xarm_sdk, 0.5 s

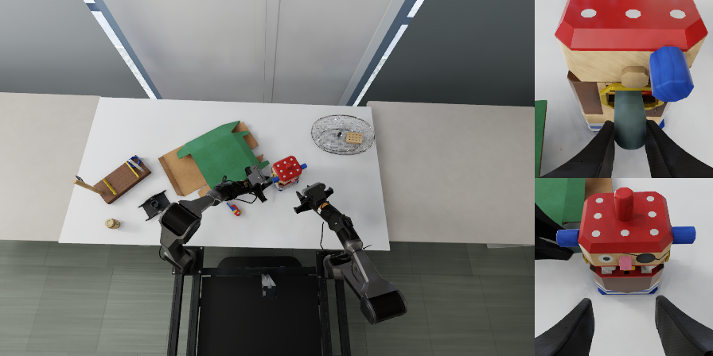R 268 -164 173, 64 41 -65, 52 -85 -2, 45. L 331 -21 90, 39 -72 -57, -87 -49 1, 24. Camera 0 0 1108, 32 -2 -95, 3 -100 3
right.set_servo_cartesian([268.2, -163.8, 173.1, -177.9, -49.7, 30.0])
right.set_gripper_position(387)
left.set_servo_cartesian([331.1, -21.4, 90.2, 179.0, -55.0, -60.0])
left.set_gripper_position(203)

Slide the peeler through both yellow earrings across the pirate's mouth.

right.set_servo_cartesian([268.2, -163.8, 173.1, -177.9, -49.6, 30.0])
right.set_gripper_position(380)
left.set_servo_cartesian([338.9, -33.7, 90.4, 178.8, -55.1, -59.3])
left.set_gripper_position(0)
